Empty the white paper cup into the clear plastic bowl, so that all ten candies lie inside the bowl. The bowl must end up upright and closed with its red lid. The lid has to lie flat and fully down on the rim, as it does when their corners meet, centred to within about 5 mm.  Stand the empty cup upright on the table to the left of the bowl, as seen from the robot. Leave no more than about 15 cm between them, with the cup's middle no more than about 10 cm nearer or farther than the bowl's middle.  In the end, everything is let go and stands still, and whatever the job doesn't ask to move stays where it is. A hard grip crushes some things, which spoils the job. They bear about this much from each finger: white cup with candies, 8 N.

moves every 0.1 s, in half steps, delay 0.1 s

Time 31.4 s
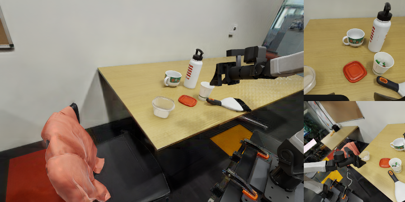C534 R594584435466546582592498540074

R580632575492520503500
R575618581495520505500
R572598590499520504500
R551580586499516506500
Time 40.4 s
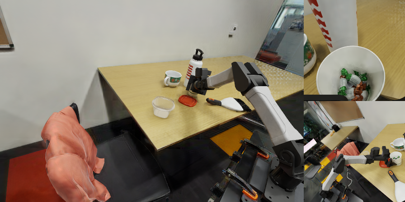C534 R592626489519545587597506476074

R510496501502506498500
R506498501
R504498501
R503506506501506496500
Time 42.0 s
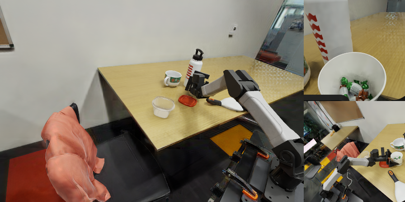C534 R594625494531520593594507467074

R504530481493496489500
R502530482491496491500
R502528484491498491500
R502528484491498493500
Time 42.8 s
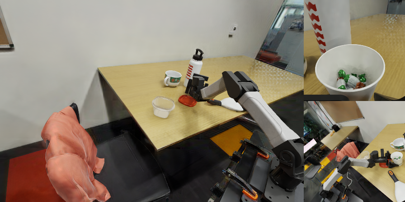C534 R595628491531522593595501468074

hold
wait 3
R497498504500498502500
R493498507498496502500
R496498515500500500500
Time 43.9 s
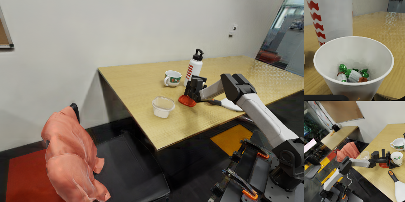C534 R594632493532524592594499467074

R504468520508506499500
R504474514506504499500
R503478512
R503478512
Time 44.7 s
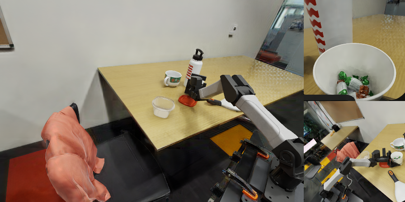C534 R595630495534522591594499466068

R500490504
R500494502
R500494502
R500494502
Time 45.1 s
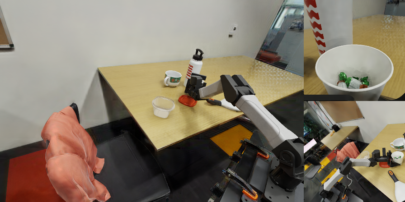C534 R595629495534521592594499465069

R500494502
R498494502
R498494502
R498494502502500500495
R500496502502500500495
R500496502
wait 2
R500500500500500500508
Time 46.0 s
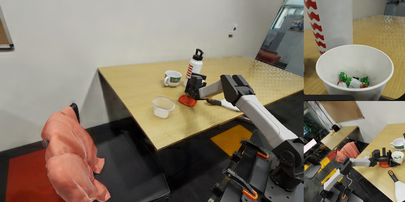C534 R595629495534521592594499465067

hold
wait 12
R500486498
R500470498
R499438492498500498500
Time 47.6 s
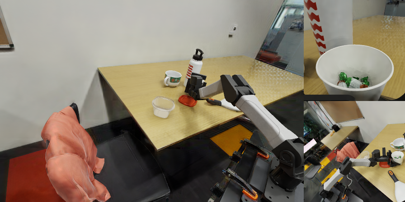C534 R595629495534521592594499465067

R499406488498498496500
R490376467499496492500
R478354452501494488500
R464370422500492482500
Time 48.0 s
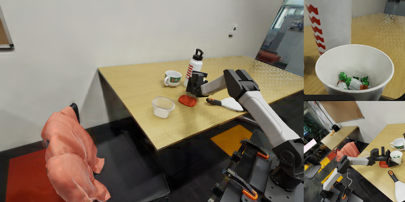C534 R595621490534525590594493466067

R453396399497488478500
R455430377491488475500
R459452366484488472500
R467458365484490472500
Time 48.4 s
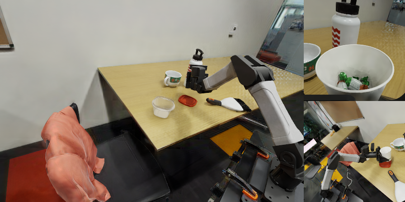C534 R585610473530526592595481475067

R470450369489492473500
R471448377490490471500
R473454380490490469500
R476466384488488467500
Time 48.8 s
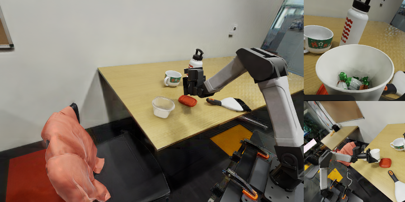C534 R577606452527529592592465484067

R480478384485488464500
R484486383483488462500
R484488385485488462500
R484486387485488464500
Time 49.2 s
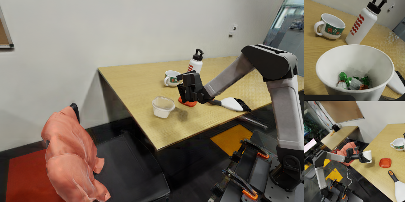C534 R570607434524533591584446497067

R486486389485488464500
R490484402488490469500
R494482416493492475500
R504480449498498486500
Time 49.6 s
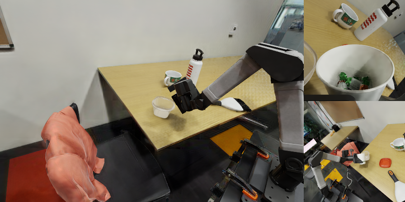C534 R565608419523538590572431511067

R513480472501502494500
R516480486
R519482492
R515482492
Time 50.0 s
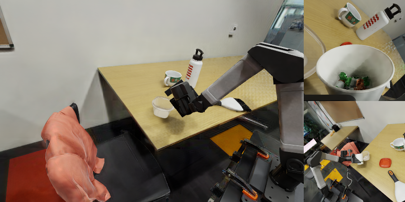C534 R564608416523537590569429512067

R515482492
R513486494
R509494495
R508502497
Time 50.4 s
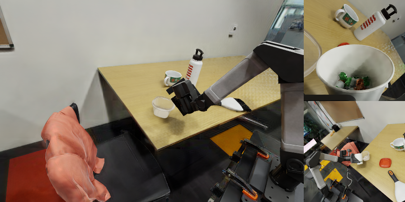C534 R565605415524536590570429510067

R504504498
hold
hold
hold
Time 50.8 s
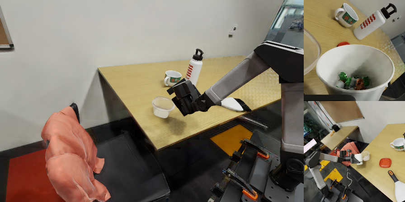C534 R566605415524537590570429510067

R501498510497496488500
R500494520493492477500
R496490531489486461500
R485486540486482449500
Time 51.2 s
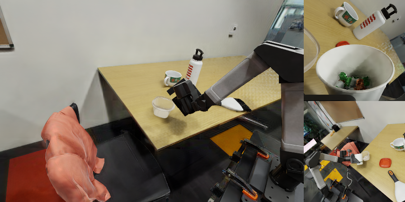C534 R567604416525536590564425513067

R475488543485478443500
R477496539480476438500
R484502532480476436500
R484500532480476438500
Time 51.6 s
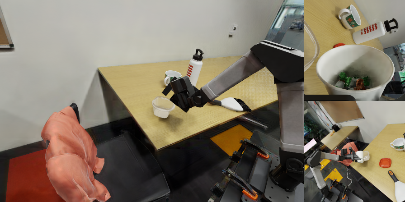C534 R564601421526535590542412523067

R482498530481478442500
R478494531481478446500
R474494531481478448500
R471494530484480450500
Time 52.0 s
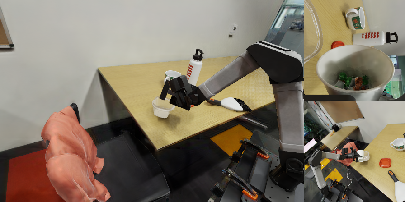C534 R562598424527535590516407532067

R467496528482480452500
R465496524482478452500
R461496525484478454500
R459496525484478452500
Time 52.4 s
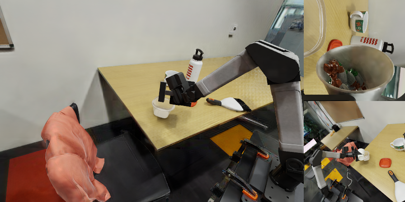C534 R560594427528535590494408538067

R455500524484478452500
R452500522484478452500
R452500522484480452500
R452500520484480452500
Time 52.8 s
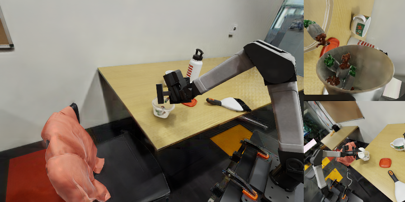C534 R556592430528535589472414542067

R454502518487482457500
R456506516487482461500
R465514510490486471500
R471520508492490481500
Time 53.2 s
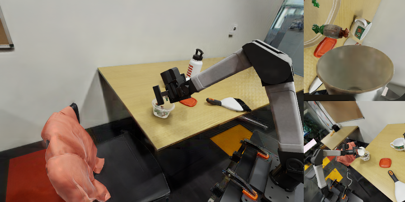C534 R553589432528534590456422544067

R474524505492492487500
R474526503495494491500
R474526503495494493500
R474526503495494493500
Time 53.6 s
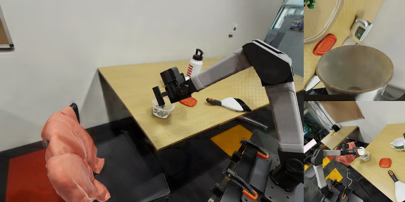C534 R552589432528534590453423544067

R482522502495496495500
R490514501
R494504503
R496500502
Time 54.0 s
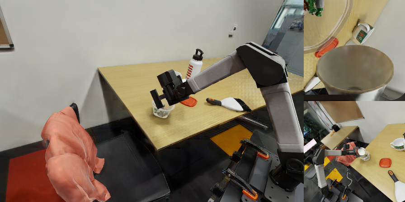C534 R550592432528535589450426545067

hold
R498504500
R498504500
hold
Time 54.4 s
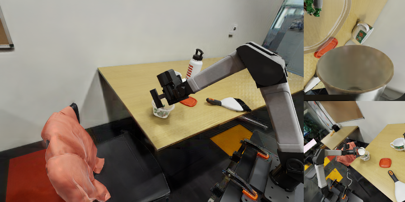C534 R550592432528535589450426545067

hold
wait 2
R517498494506506519500
R537494487511514537500
R559490473518524562500
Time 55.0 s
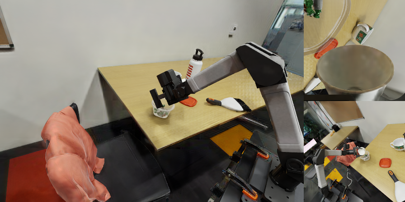C534 R550593432527535590455423544067

R574480461522530582500
R553468453523528604500
R526466448522524616500
R476482434513512625500
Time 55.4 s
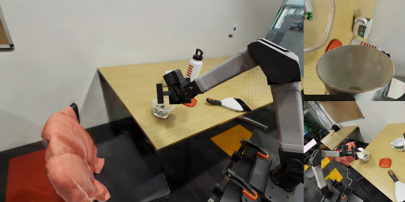C534 R557590426523539589495409541067

R440504423505502626500
R409524416500492629500
R395532418496488629500
R394546428493486626500
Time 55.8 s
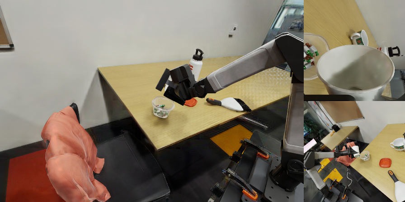C534 R545591415494541591549422538067

R393556437491486620500
R392572441487484610500
R392596443484482603500
R415620444482482581500
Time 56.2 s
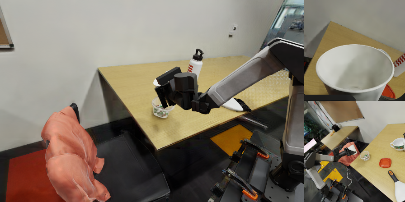C534 R524595408462522590584467543067

R435622450480484565500
R465604464483490540500
R487588477487496524500
R499572488492498513500
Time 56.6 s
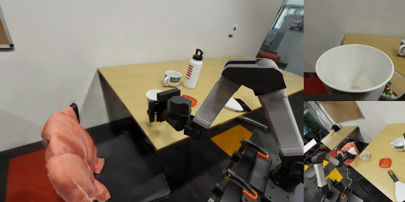C534 R516614402451517586586493551067

R499564494495500509500
R498552498497500506500
R498546500499500506500
R500532500499500506500
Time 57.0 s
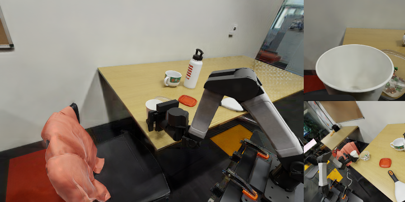C534 R516625401451517585586496551067

R500526500
R500516500
R500510500
R500504500
